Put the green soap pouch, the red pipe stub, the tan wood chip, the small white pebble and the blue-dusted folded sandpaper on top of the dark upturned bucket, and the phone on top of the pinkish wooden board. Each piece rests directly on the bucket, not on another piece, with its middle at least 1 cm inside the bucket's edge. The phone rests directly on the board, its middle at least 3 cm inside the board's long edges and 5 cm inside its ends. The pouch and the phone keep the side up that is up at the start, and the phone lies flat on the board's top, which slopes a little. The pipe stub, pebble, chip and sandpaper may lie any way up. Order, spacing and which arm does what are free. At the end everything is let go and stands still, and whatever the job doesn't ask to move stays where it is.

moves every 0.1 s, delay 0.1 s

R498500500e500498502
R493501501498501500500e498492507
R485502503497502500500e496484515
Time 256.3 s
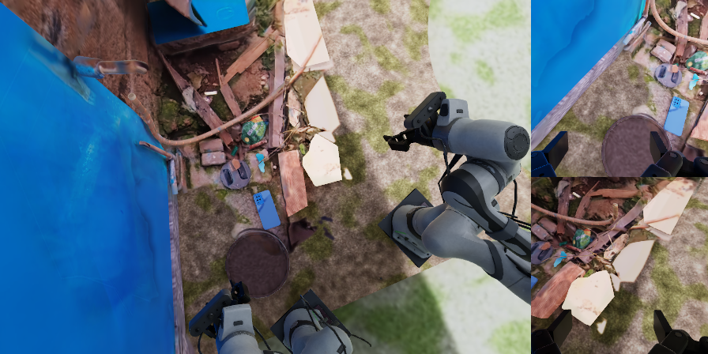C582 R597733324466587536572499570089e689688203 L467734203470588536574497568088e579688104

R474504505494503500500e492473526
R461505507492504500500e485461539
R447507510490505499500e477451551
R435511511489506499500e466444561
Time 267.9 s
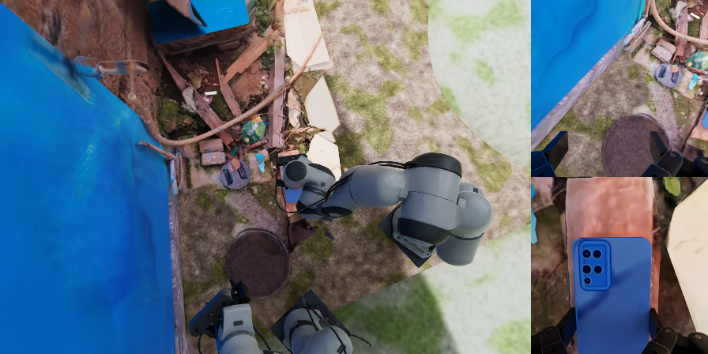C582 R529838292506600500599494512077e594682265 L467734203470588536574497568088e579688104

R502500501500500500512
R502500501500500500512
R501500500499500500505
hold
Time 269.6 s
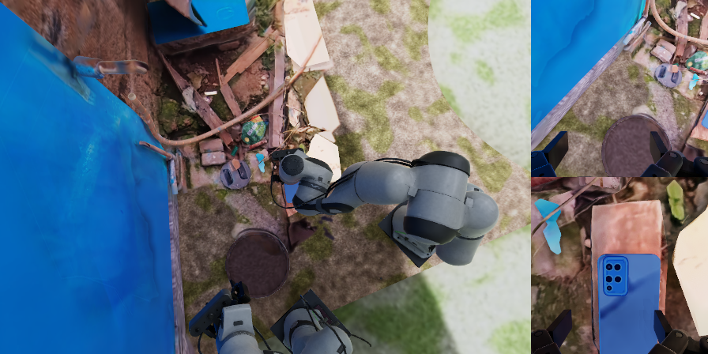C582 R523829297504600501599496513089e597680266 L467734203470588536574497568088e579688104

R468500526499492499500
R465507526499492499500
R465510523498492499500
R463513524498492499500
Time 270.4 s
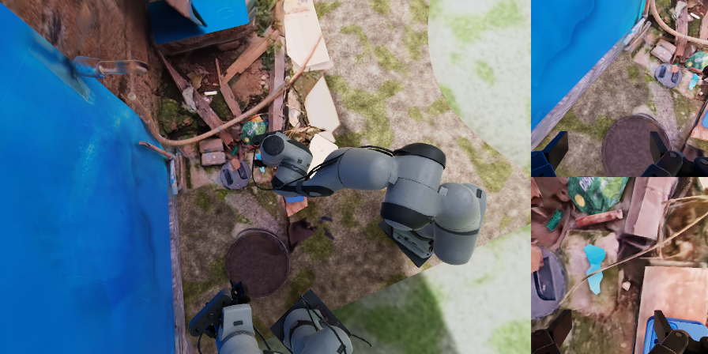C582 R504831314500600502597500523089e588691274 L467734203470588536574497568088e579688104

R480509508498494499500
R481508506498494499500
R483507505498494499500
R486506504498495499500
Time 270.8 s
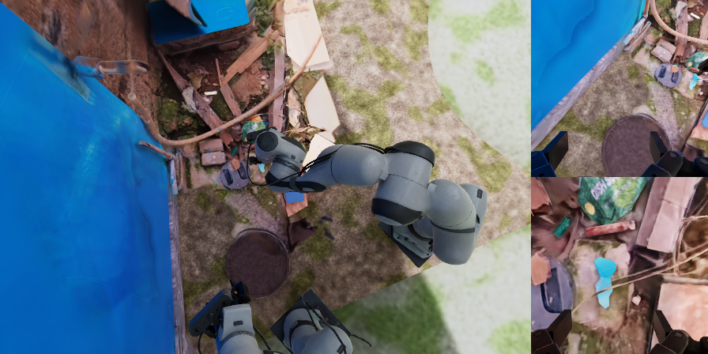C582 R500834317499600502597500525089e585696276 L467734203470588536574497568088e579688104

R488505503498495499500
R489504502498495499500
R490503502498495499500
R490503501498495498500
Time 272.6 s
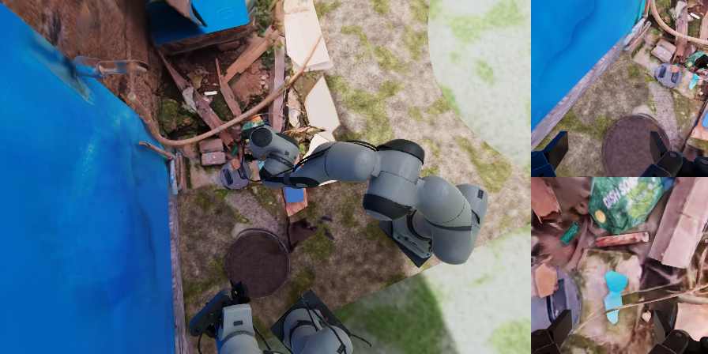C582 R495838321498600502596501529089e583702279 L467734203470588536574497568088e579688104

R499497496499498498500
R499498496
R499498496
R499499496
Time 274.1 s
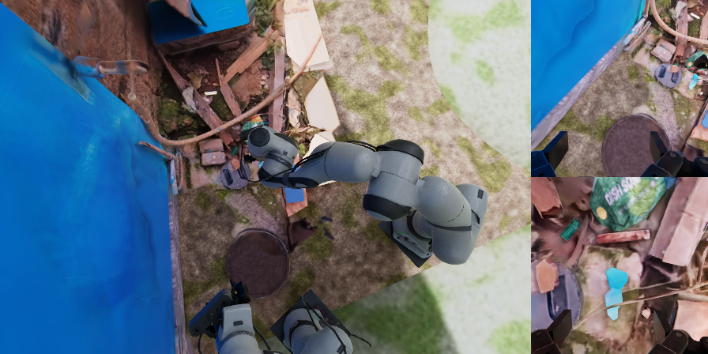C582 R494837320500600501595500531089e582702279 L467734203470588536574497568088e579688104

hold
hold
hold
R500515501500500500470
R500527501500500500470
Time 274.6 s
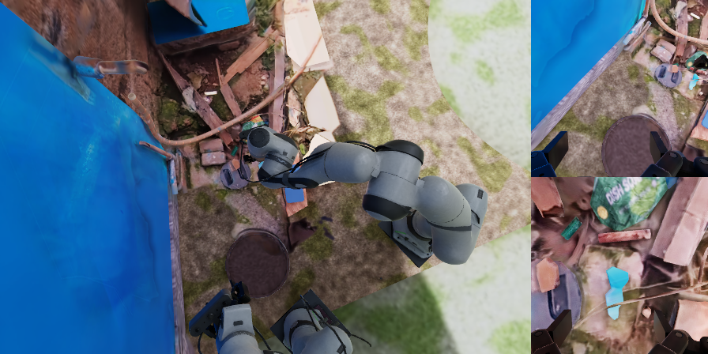C582 R494837319500600501595500531087e582703279 L467734203470588536574497568088e579688104

R499535501500500501473
R497528502500500501484
R494525503501501502495
R493520503
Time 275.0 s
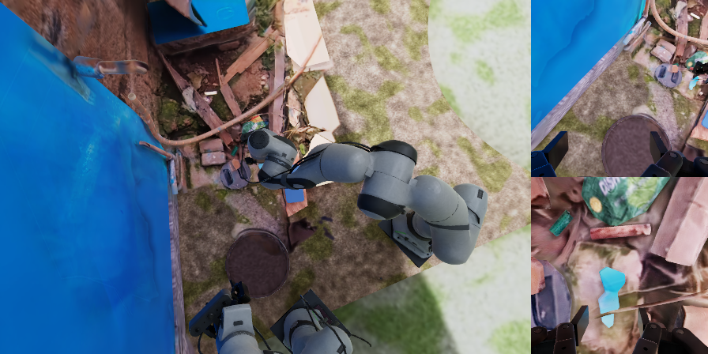C582 R496846319502600500595498532059e580707280 L467734203470588536574497568088e579688104

R493518503501501503500
R493514503501501503500
R494512503501501503500
R494511503501501503500
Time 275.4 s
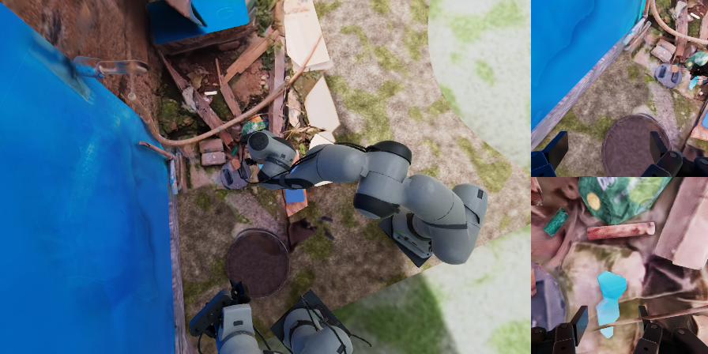C582 R496851319502600500595498532059e578711280 L467734203470588536574497568088e579688104

R494510502501501503500
R494511502501501503500
R494511502501501503500
R494511502501501503500
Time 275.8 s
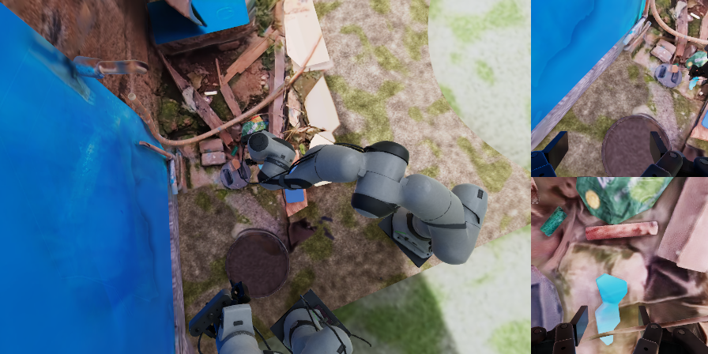C582 R496853319502600500595498532059e578713281 L467734203470588536574497568088e579688104

R495508502501501503500
R495505502501501503500
R495502502500501503500
R494500502500501503500
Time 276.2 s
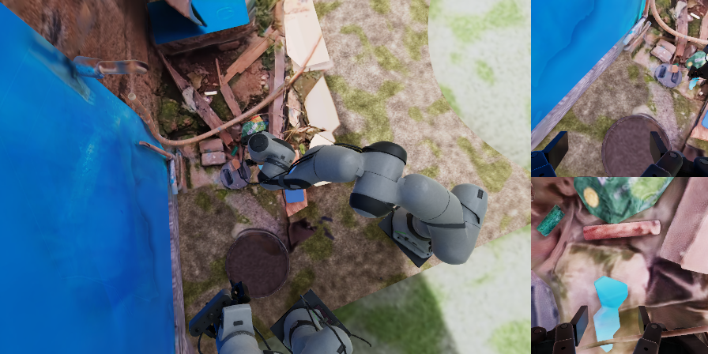C582 R496856319502600500595498532059e577714281 L467734203470588536574497568088e579688104

R495500502500501503500
R495500502
R496501501
R496501501
R496501501
R496501501
R496501501
R497501501
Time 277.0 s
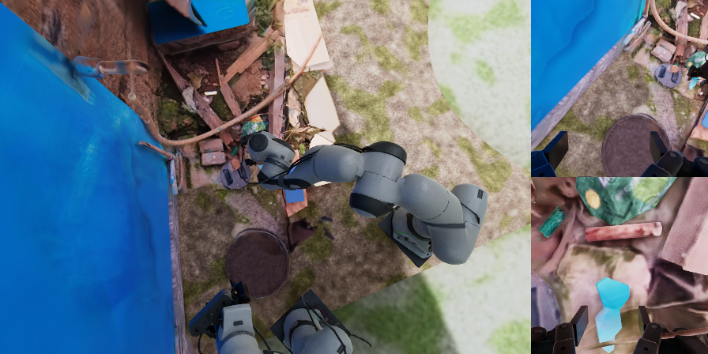C582 R495855319501600500595499531059e577715281 L467734203470588536574497568088e579688104

R498501501
hold
hold
hold
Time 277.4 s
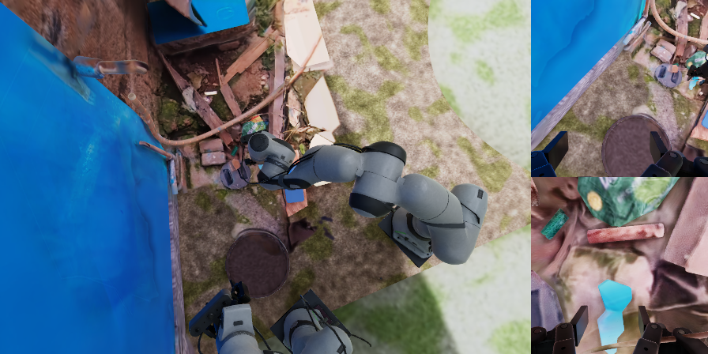C582 R494856320500600500595500531059e577715281 L467734203470588536574497568088e579688104

hold
hold
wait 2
R501500498500500500460
R501500498500500500460
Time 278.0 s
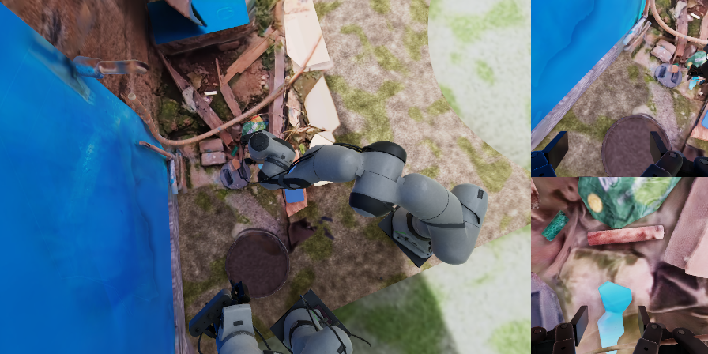C582 R494856320500600500595500531055e577715281 L467734203470588536574497568088e579688104

R501500498500500500460
R501500498500500500460
R501500498500500500464
R501500498500500500464
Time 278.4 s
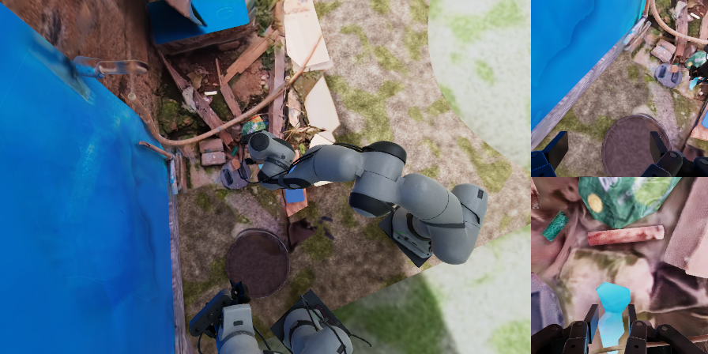C582 R494856320500600500595500531036e577715281 L467734203470588536574497568088e579688104

R501500498500500500464
R501500498
R501500498
R501500498
R501500498
R501499498
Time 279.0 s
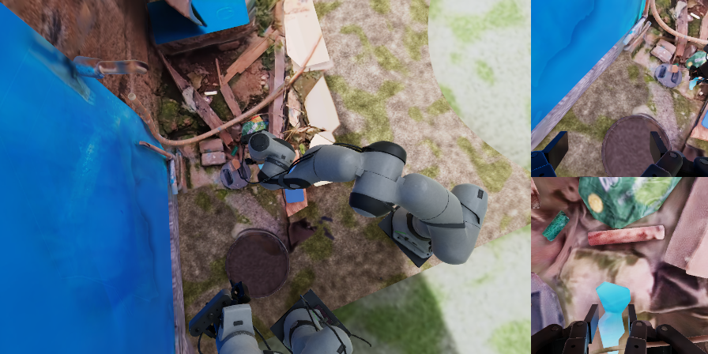C582 R494856320499600500595501531036e577715281 L467734203470588536574497568088e579688104

R501499498
R501499498
R501499498
R501499498
R501499498
R502477497
R502454496
R503440483500498499490
R507431471500496498490
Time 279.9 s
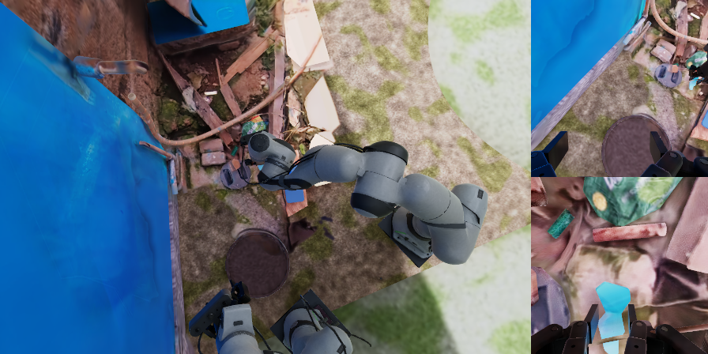C582 R493852319498600500595502531036e578712280 L467734203470588536574497568088e579688104

R512444459500495497490
R516460453501494496490
R519474453501494496490
R517486470502497496490
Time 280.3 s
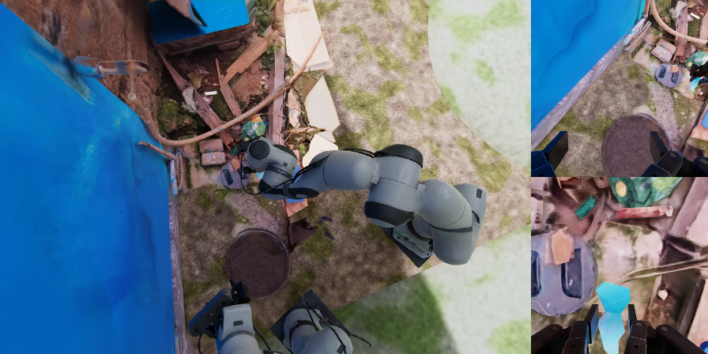C582 R493837304498600499592502538036e582699274 L467734203470588536574497568088e579688104

R515487474502497497490
R512486475503497498490
R510484469503497498490
R506485478503498499490
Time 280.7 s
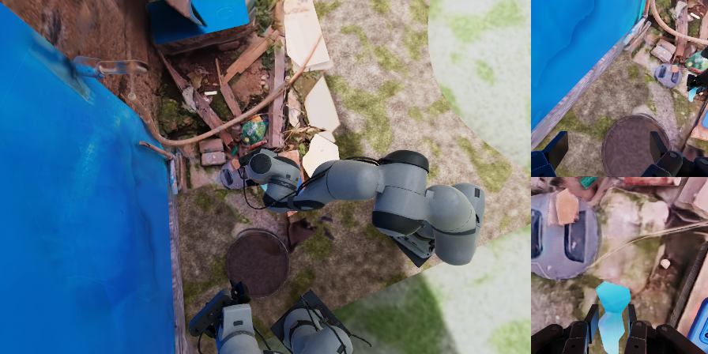C582 R497835292501600498590500543036e584694269 L467734203470588536574497568088e579688104

R505484475503498499490
R506484473503497500490
R506484468503497500490
R505486478503498500490
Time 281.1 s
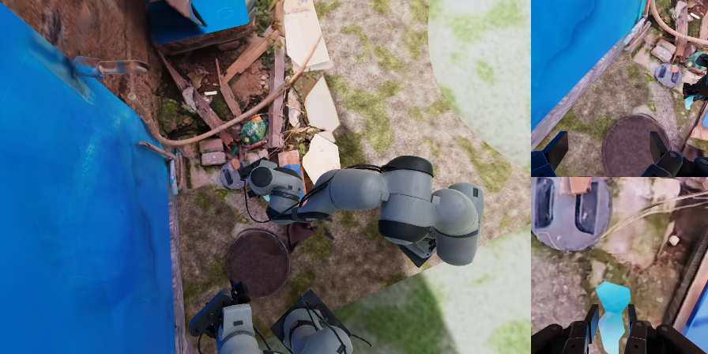C582 R498833283502600498588500547036e585691265 L467734203470588536574497568088e579688104

R505485476503498499490
R505484474503497499490
R505484469503496499490
R504486478503498500490
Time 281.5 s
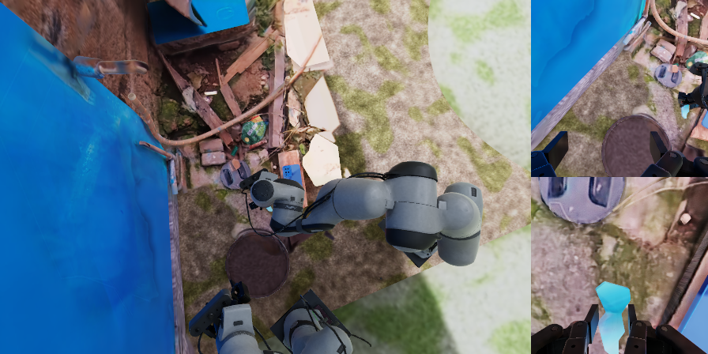C582 R499831272502600498586499551036e587688261 L467734203470588536574497568088e579688104

R504485476503498500490
R505485474504498500490
R505484469504497500490
R503486478503498500490
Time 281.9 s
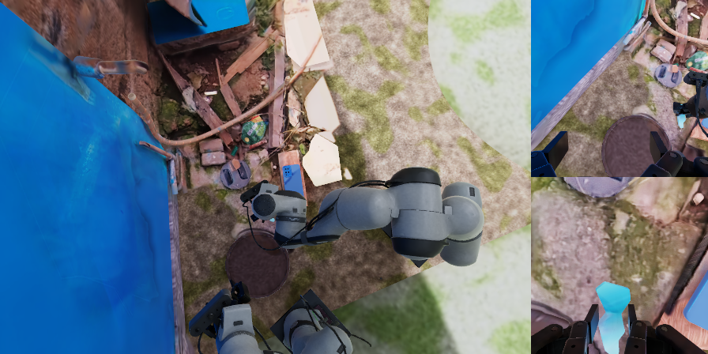C582 R501829259503600499583498556036e589685257 L467734203470588536574497568088e579688104

R502486475503498500490
R502487474503498500490
R503487469503497499490
R502489478503498499490
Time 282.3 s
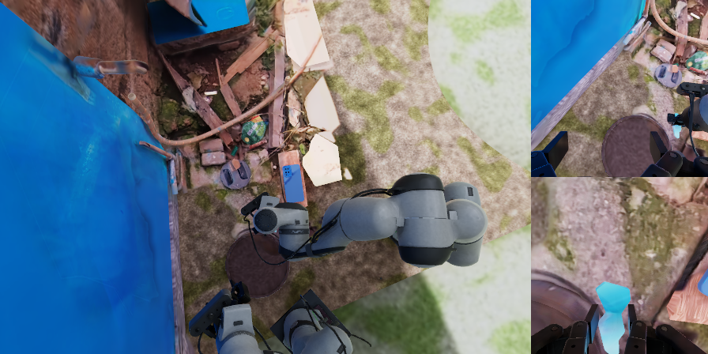C582 R503827248503600499580498560036e590684253 L467734203470588536574497568088e579688104

R503489475503498499490
R504490474503497499490
R504490468503496499490
R503491478504498499490
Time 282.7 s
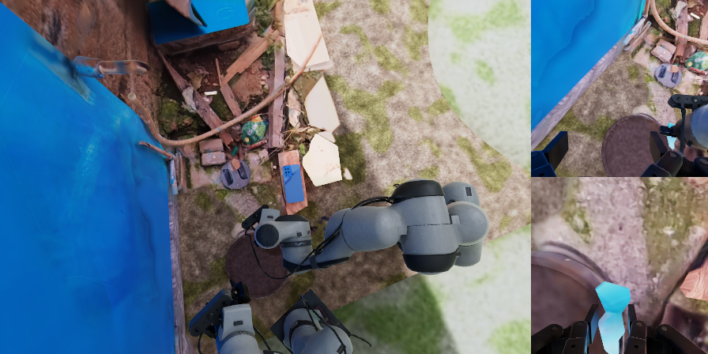C582 R504826238503600499577498563036e591683249 L467734203470588536574497568088e579688104

R503492476504498499490
R503493474504498498490
R503494469503497498490
R501494478503498498490
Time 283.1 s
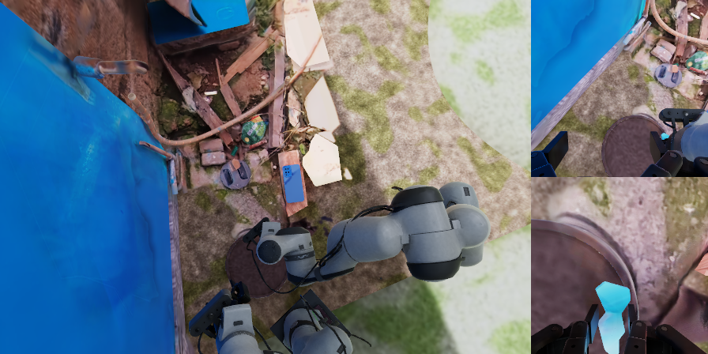C582 R506826226503600500574498568036e591683245 L467734203470588536574497568088e579688104

R499502483503498498490
R498508490504499499490
R496512492504500499490
R495515493504500499490
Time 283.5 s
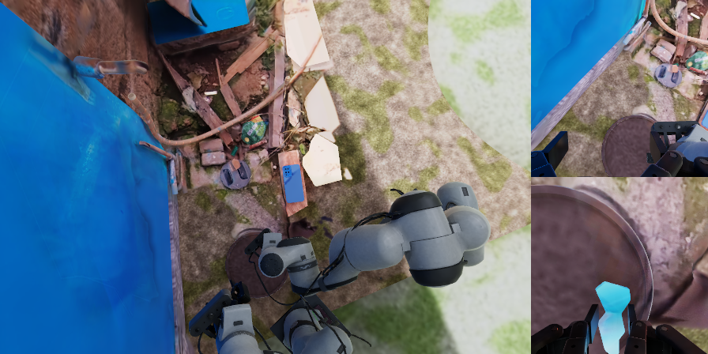C582 R508827219504600500571497570036e591683243 L467734203470588536574497568088e579688104

R493514495503501499490
R489513499
R486512503502502501490
R484512505502502501490
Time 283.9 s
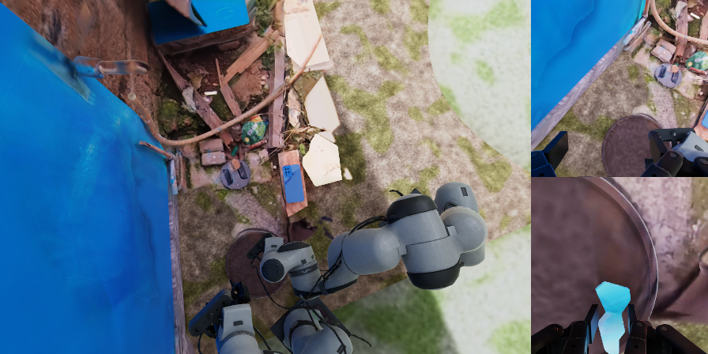C582 R510830216506600501570495571036e590685241 L467734203470588536574497568088e579688104

R484512505502502501490
R484512506503502501490
R484512506503502502490
R484510506503502502490
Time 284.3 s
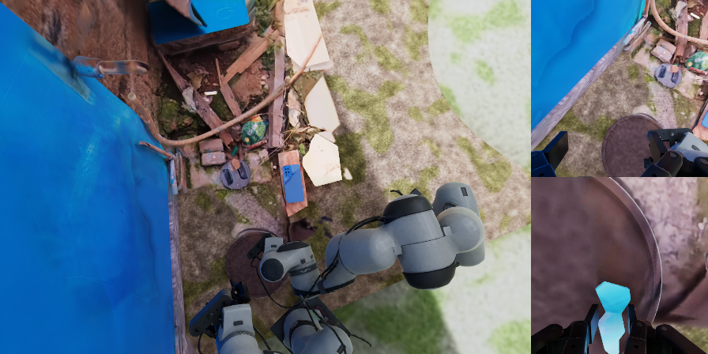C582 R510833215506600501570495571036e588686241 L467734203470588536574497568088e579688104

R484507506503502502490
R484504506503502501490
R484502507503502501490
R484502507503502501490
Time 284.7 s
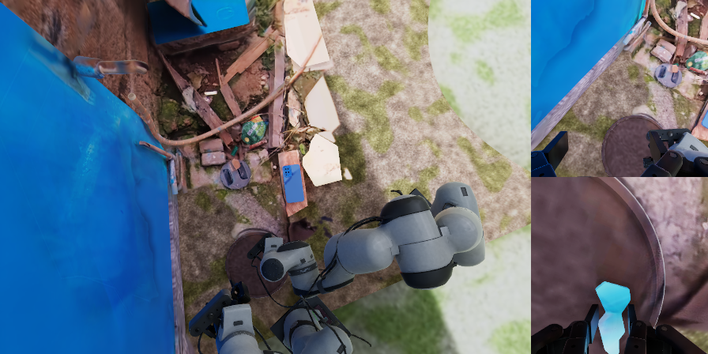C582 R510835215506600501570496571036e587687241 L467734203470588536574497568088e579688104

R485502507503502501490
R486502507503502501490
R486502507503502501490
R486502507503502501490
R486502507503502501490
R486502507503502501490
R488502507502502501490
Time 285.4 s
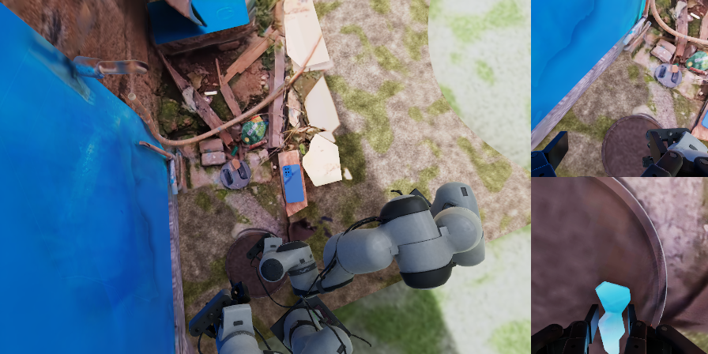C582 R508835216505600501570496571036e587688241 L467734203470588536574497568088e579688104

R492502505
R496502504
R498502503
R499502503
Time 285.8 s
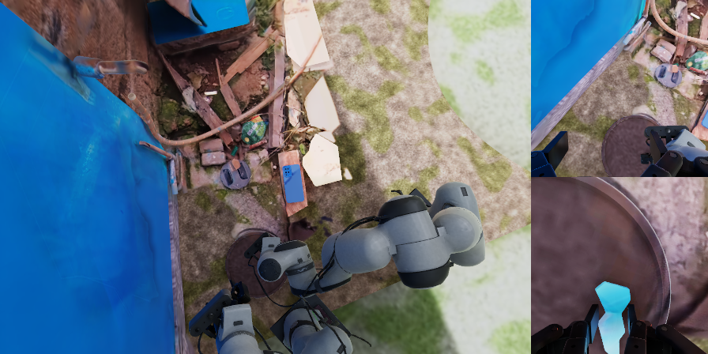C582 R507835216504600502571496570036e586689241 L467734203470588536574497568088e579688104

R499502503
R499502503501500499519
R499502503501500499519
R499502503501500499519
R499501502501500499510
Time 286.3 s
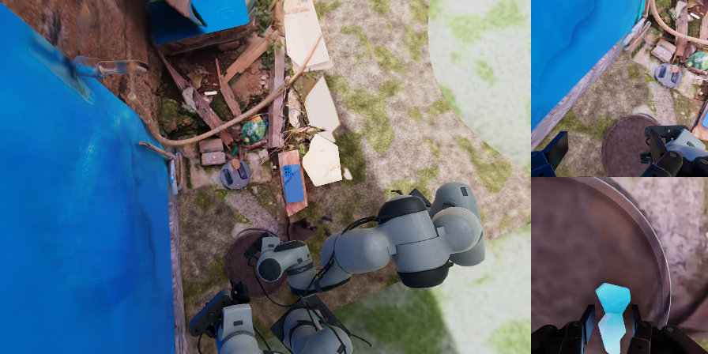C582 R506835217504600502571496570054e586689241 L467734203470588536574497568088e579688104

hold
hold
R502498500
R503498501
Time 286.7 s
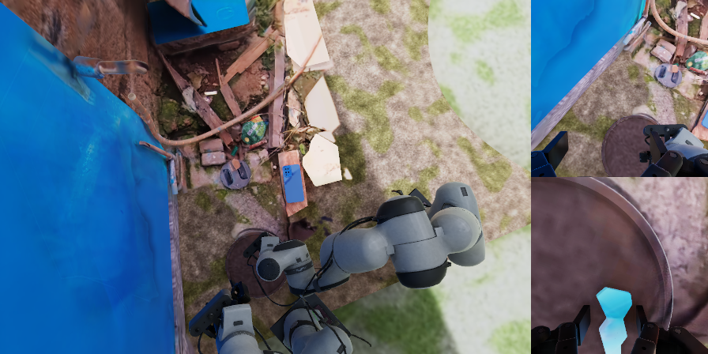C582 R506836217504600502571496570054e585690241 L467734203470588536574497568088e579688104

R502498501
R502498501
R502498501
R502483501
R502468502
R502462515500496499500
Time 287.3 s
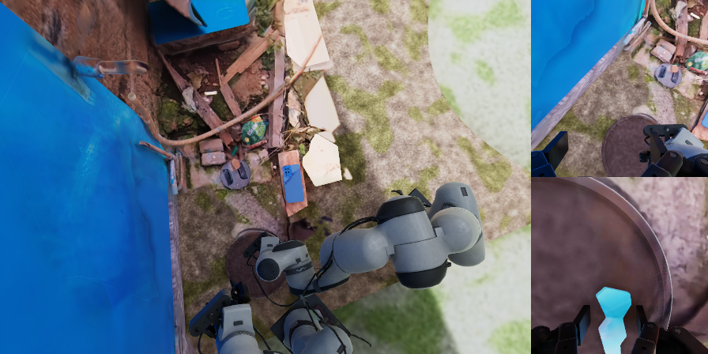C582 R506835217505600503571495570054e586689241 L467734203470588536574497568088e579688104

R504460528499493498500
R506467531498491498500
R507478539497489497500
R510487542496486497500
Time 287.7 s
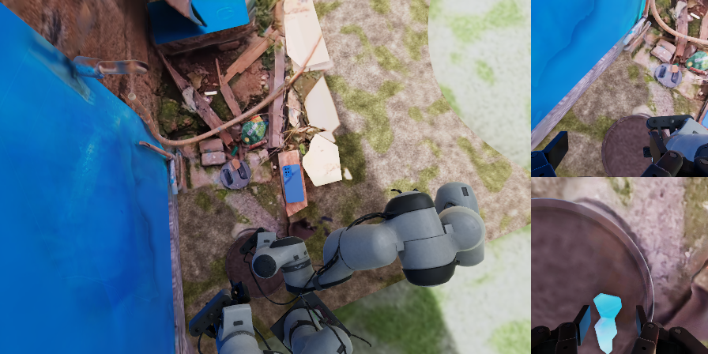C582 R503826225506600504567493573054e589685244 L467734203470588536574497568088e579688104

R512492544495485496500
R512495544495484496500
R511495544495483496500
R510495542495483496500
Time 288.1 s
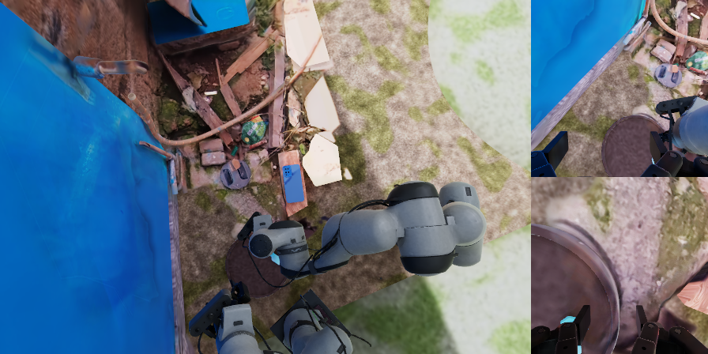C582 R504826239509600503558492581054e589685250 L467734203470588536574497568088e579688104

R509496541495484496500
R507497541495484496500
R504498541495484496500
R502501542495484497500
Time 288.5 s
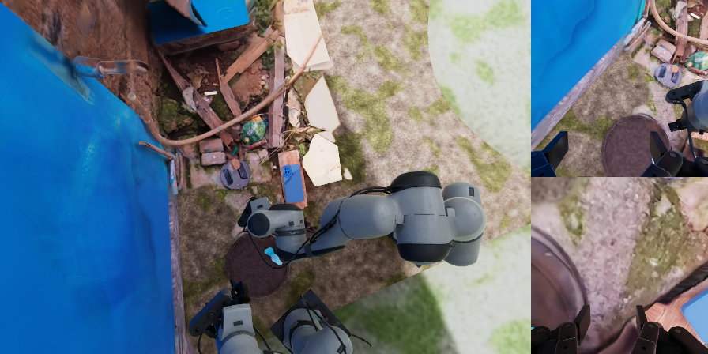C582 R505826253512599503547492588054e589685256 L467734203470588536574497568088e579688104

R500504542495485497500
R499506542495485497500
R499508542495485497500
R498508542495485497500
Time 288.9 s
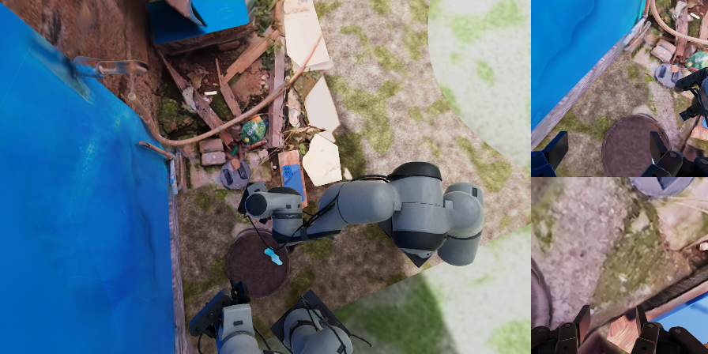C582 R506827268515599502535492593054e589686262 L467734203470588536574497568088e579688104

R498508542495485497500
R497508543495485497500
R496509543495485497500
R496509544495484497500
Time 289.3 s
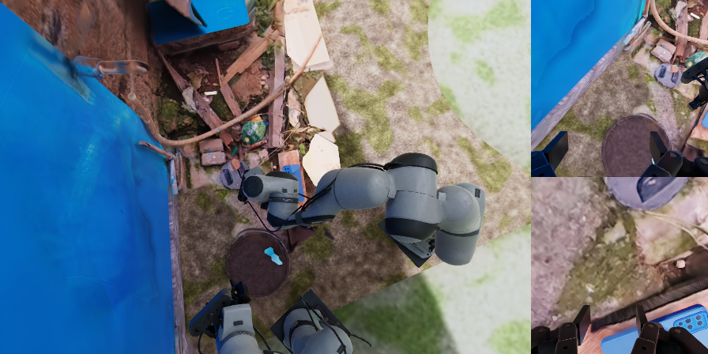C582 R506829282519598502523493597054e587690268 L467734203470588536574497568088e579688104

R496511544495484497500
R496512544495483497500
R496512541495484497500
R495510530496487498500
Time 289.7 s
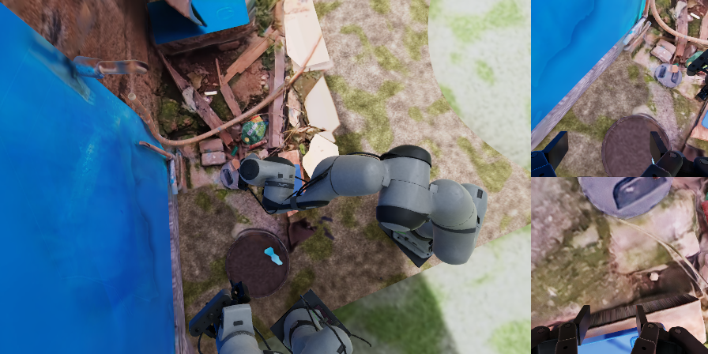C582 R506832296522598503510495599054e585695274 L467734203470588536574497568088e579688104

R495509525496488498500
R495508521496489499500
R495506519496490499500
R496506518496491499500
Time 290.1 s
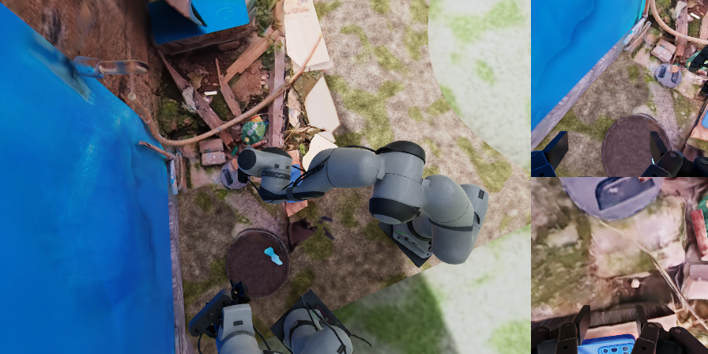C582 R506834305524597503500497600054e584699277 L467734203470588536574497568088e579688104

R497505516497492499500
R497504513497493499500
R497503510497493500500
R497503509497494500500
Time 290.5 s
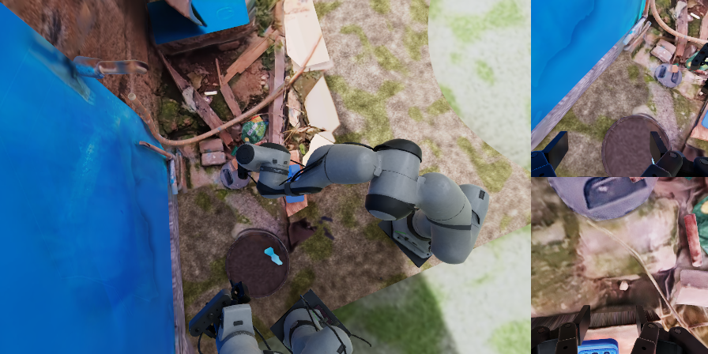C582 R506836310525597504495498600054e583702279 L467734203470588536574497568088e579688104

R497503509497494500500
R498502509497494500500
R498502507497495500500
R498501504497496500500
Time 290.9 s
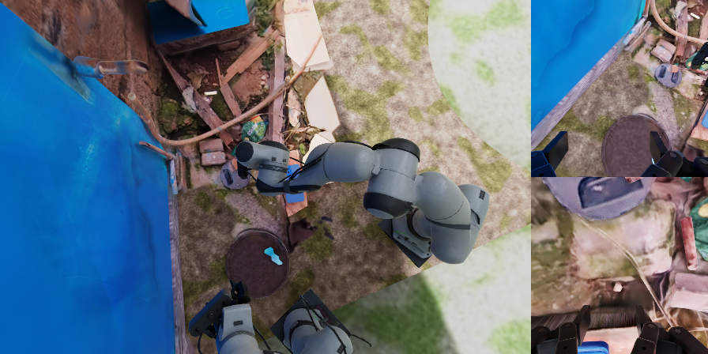C582 R505837312526597504492498600054e582704280 L467734203470588536574497568088e579688104

R498500502497496500500
R498499501497497500500
R498499500497497501500
R498499500497497501500
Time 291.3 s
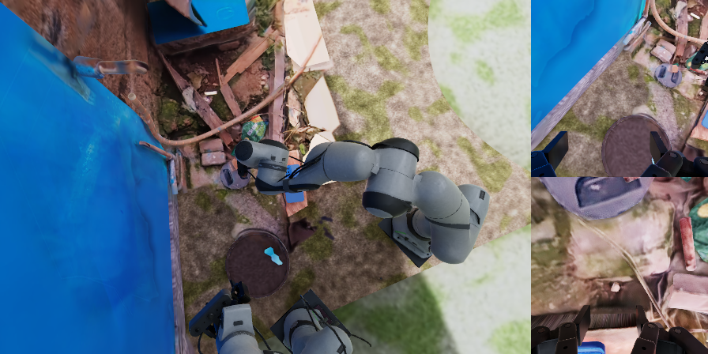C582 R505837313526596504491498600054e582704281 L467734203470588536574497568088e579688104

R498500500497497501500
R498500500497497501500
R498500500497497501500
R498500500497497501500
R498499499497497501500
R498499499498498501500
R498500498
